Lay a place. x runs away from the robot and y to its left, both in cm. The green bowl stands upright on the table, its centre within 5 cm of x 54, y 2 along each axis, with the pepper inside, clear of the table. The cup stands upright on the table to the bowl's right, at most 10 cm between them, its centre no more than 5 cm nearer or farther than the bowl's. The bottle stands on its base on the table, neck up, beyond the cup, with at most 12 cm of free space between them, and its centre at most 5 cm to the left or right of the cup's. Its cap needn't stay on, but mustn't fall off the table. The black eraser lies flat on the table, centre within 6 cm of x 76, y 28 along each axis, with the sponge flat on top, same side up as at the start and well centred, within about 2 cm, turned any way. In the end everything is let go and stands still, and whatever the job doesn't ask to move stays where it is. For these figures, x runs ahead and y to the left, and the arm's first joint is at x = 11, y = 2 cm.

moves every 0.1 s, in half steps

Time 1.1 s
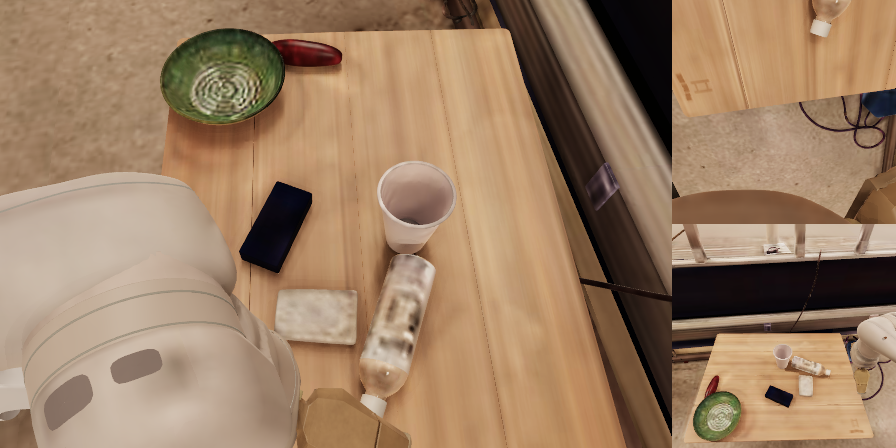C563 R486616258509599489401510506209e389515246

R497506516
R495512530
R492526568502504500485
R489536598504508502486
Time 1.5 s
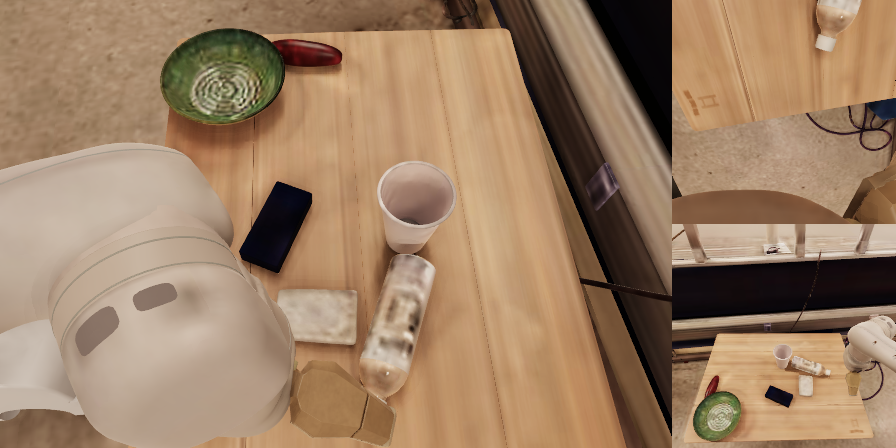C563 R484620267508599490401509510200e391516247

R486544618506510502470
R486548622506512502477
R482552623506512504465
R484552628508512504476
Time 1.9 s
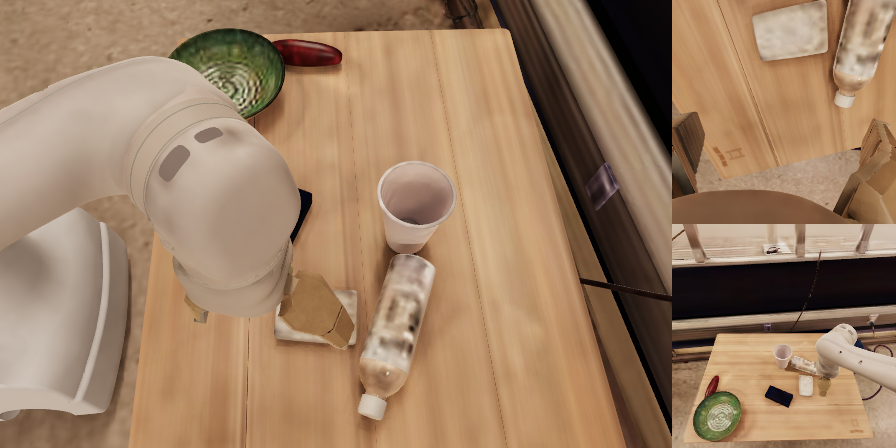C563 R481630291505600493403506522158e401518251

R484552628508514504466
R482550625508514504477
R482552627508512504466
R482552627508512506476
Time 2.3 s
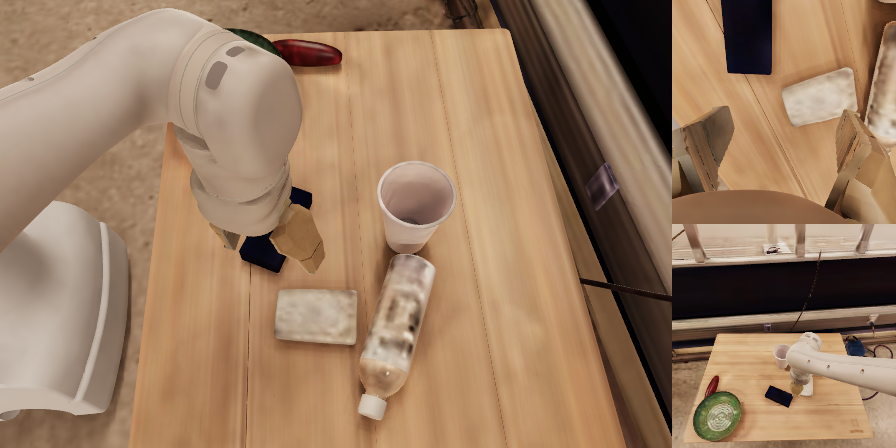C563 R477640315501600498406502535115e415523257

R482546613506508504479
R485540600504504502490
R488528568502500502495
R492518546
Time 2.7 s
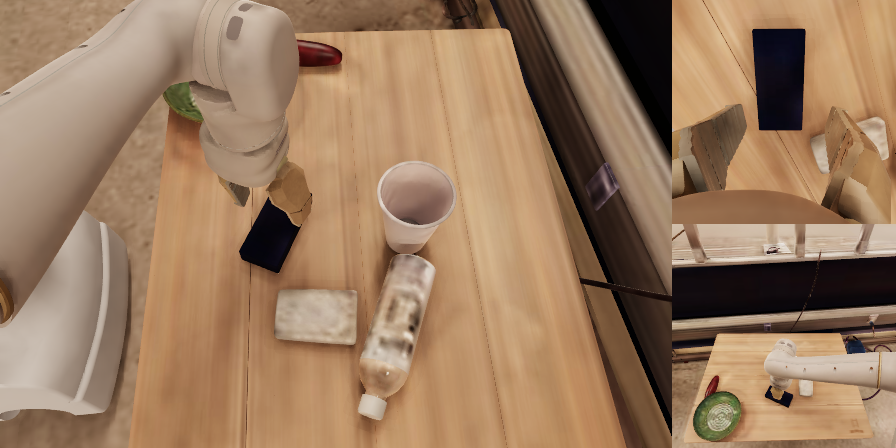C563 R475647332500600500407500538100e427528264

R497510520
R498504510
hold
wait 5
R500516500
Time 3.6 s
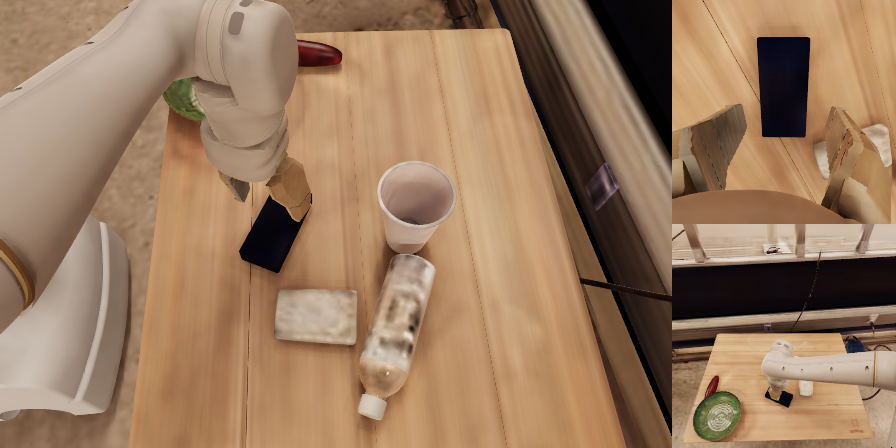C563 R475648334500600500407500537100e429529265

R498532500
R496556498
R498572494
R496562494
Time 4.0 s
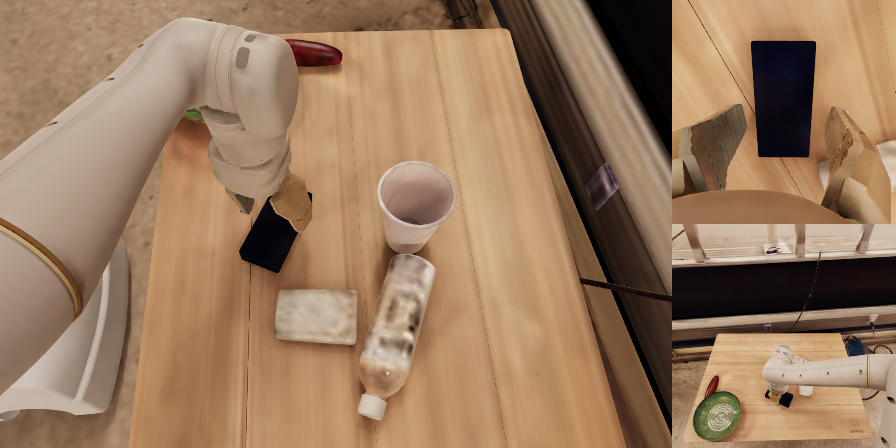C563 R474659334500600501407500537100e433534266

R496544496
R500526496
R500518496
R500508496500502500460
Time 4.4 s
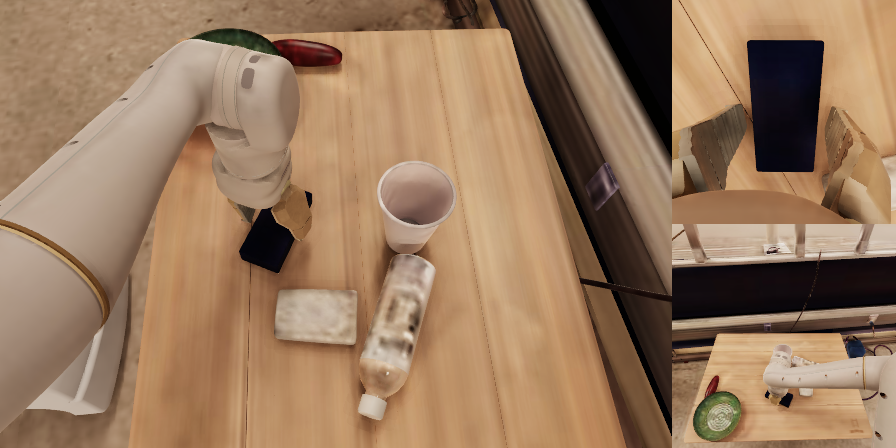C563 R474664334500600501407499537100e436537266

R500504496500502500460
R500502496500500500460
R500502496500500500460
R500502496500500500460
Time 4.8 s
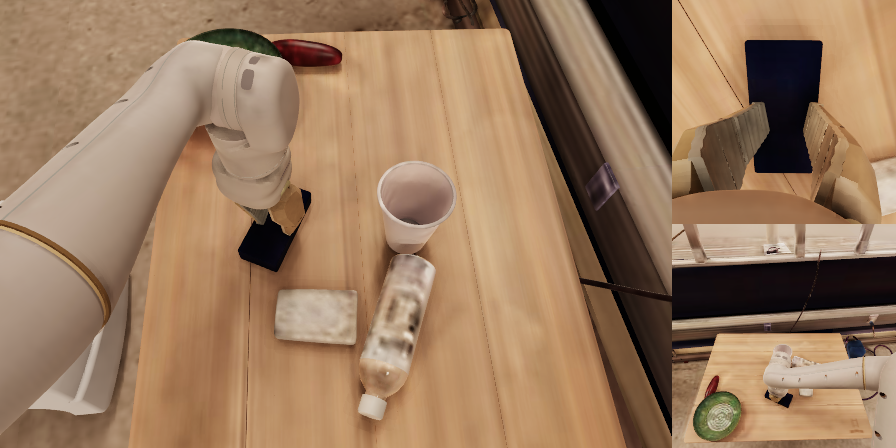C563 R474664334500600501407499537057e436538266

R500502496498500500460
R500502496498500500460
R500502496
R500500496
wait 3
R502484498
R502468500
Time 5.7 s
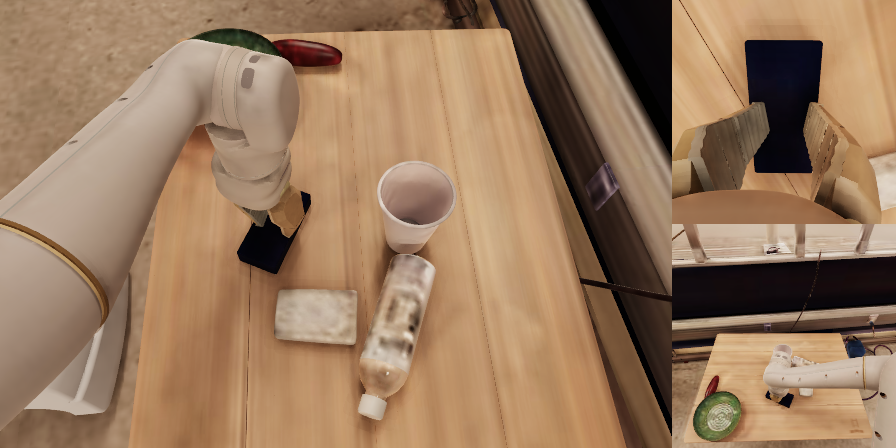C563 R474664333499600500407500537057e436537266

R525456539
R545450576
R558462610
R566476618
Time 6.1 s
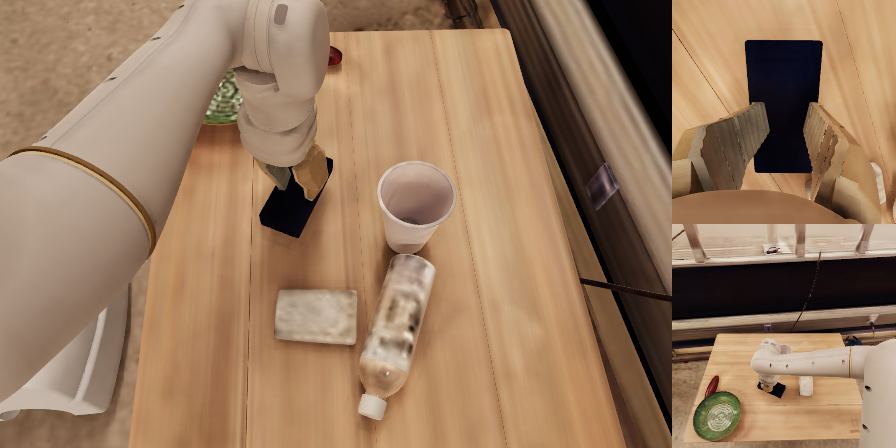C563 R484655346500600499408500538057e442537276

R566490624
R564496624
R562500624
R564502622
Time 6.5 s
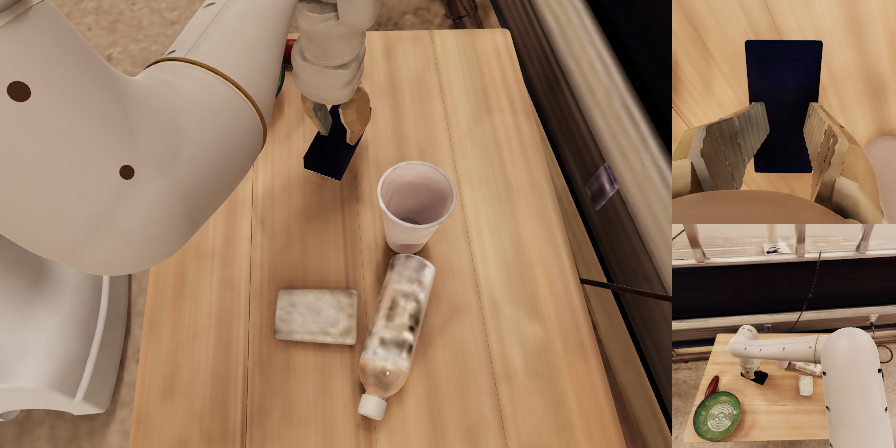C563 R498654369500600499408500538057e454543295

R562510622
R562514622
R549524604
R539532587
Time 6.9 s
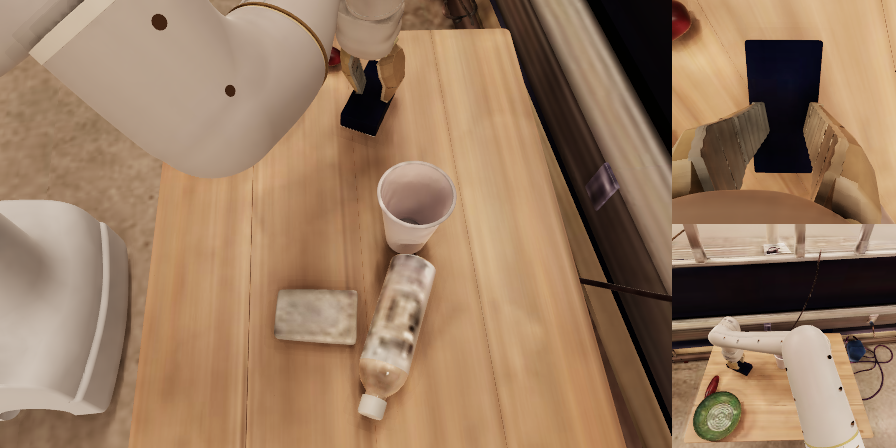C563 R511658389500600500407500538057e462551313

R520538551
R505536528
R502524512
R500514510
